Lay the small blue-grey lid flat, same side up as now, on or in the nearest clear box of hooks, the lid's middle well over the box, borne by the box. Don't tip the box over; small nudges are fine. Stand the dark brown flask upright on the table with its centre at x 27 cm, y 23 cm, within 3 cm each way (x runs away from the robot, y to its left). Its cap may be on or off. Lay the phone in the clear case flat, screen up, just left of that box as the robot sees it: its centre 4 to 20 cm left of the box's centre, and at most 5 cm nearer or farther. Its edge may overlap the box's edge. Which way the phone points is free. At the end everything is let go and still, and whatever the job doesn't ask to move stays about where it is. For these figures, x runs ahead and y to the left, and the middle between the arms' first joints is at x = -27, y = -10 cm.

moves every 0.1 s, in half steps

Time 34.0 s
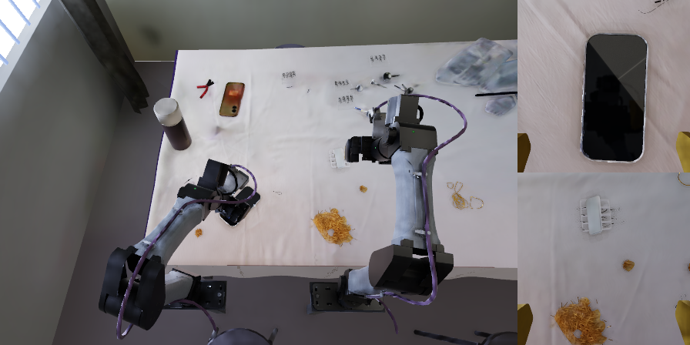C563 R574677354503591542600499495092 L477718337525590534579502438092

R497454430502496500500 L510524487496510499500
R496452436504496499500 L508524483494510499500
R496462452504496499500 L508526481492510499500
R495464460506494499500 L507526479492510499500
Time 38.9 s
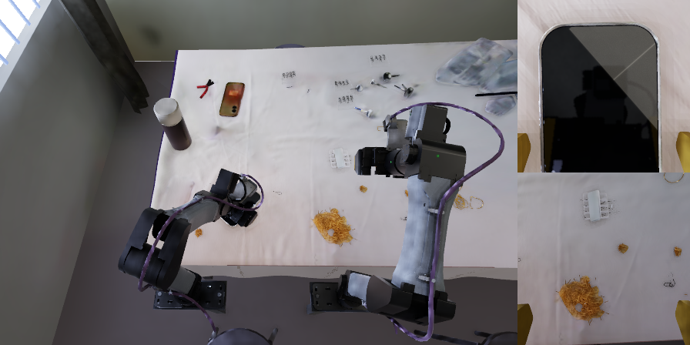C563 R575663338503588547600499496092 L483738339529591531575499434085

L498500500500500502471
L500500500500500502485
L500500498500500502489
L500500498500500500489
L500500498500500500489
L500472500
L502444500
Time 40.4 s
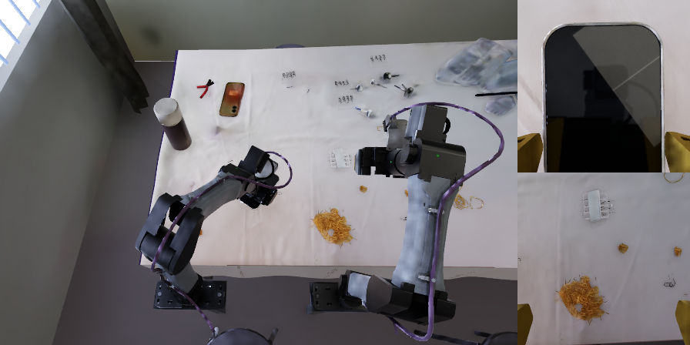C563 R575663338503588547600499496092 L501725351523592531581499442076

L548468556506480497490
L548470556506480497490
L550472558504478498490
L566474570504478498490
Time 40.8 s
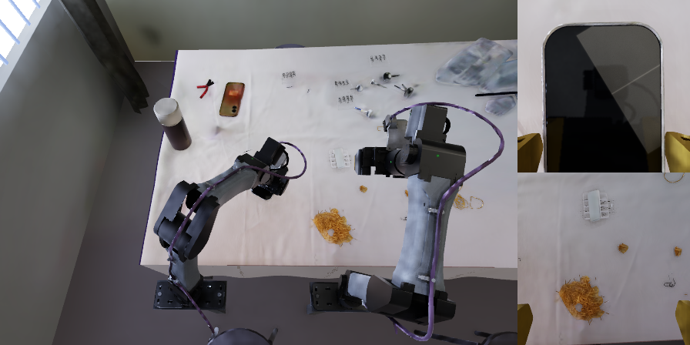C563 R575663338503588547600499496092 L510725359520592533586500449076

L549472554506482497490
L547472552506482497490
L547474554504480499490
L561474569504478499490
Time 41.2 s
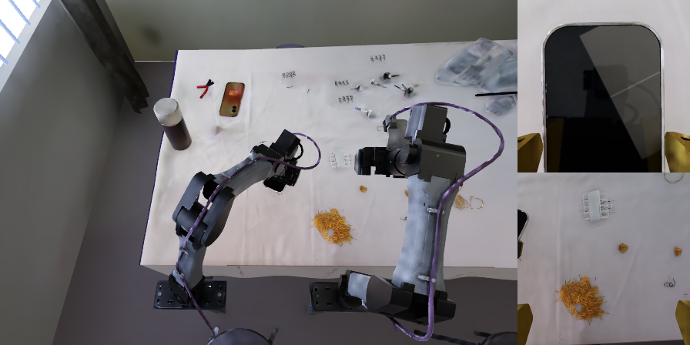C563 R575663338503588547600499496092 L517724365518592535589499454076

L547476552506484499490
L542478547504482499490
L543480549502480502490
L557482563504480499490
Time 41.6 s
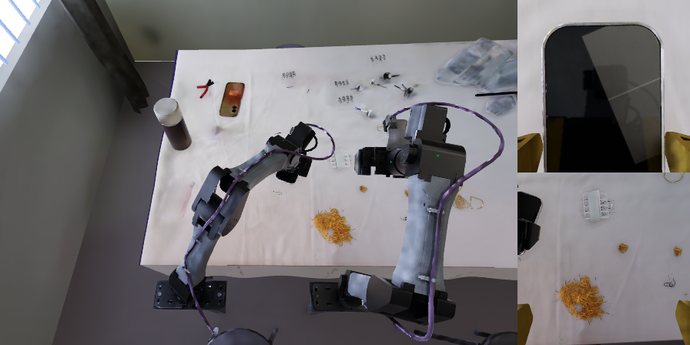C563 R575663338503588547600499496092 L528725374516591537592499462076

L559492563504480499490
L551502554502480502490
L538504545501482504490
L523514535501486504490
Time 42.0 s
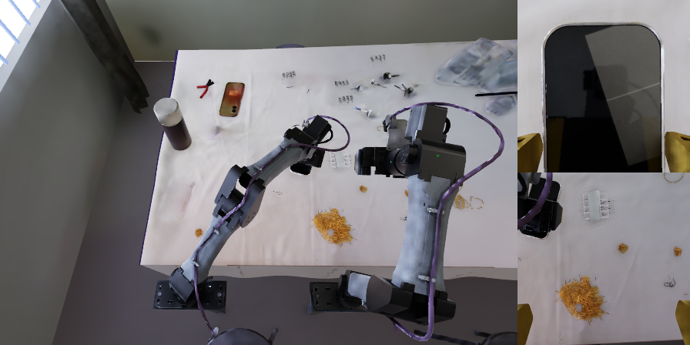C563 R575663338503588547600499496092 L539728382514591539595499468076

L507516525501490504490
L501516520501492504490
L501506520502494502490
L503500520506494501490
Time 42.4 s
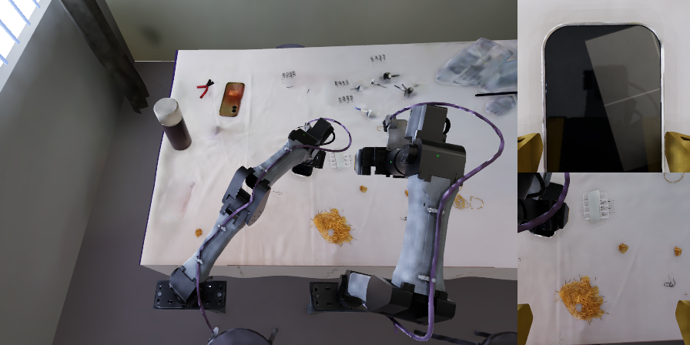C563 R575663338503588547600499496092 L541735384511592537596500471076

L500494516506496499490
L500492516508496499490
L500488518508496499490
L500494516508496499490
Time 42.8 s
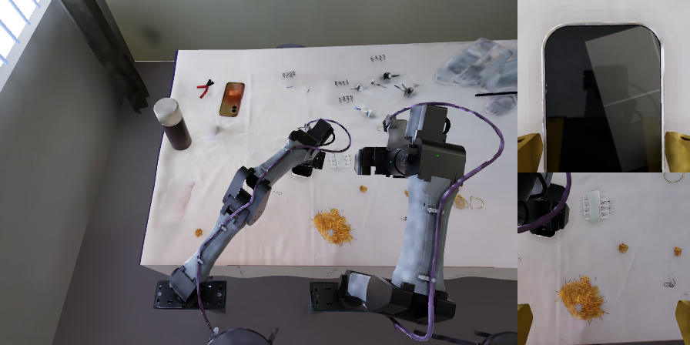C563 R575663338503588547600499496092 L540736384511592537596500472076

L500500516508498499490
L502506516508498499490
L502506516506498499490
L502498518508498497490
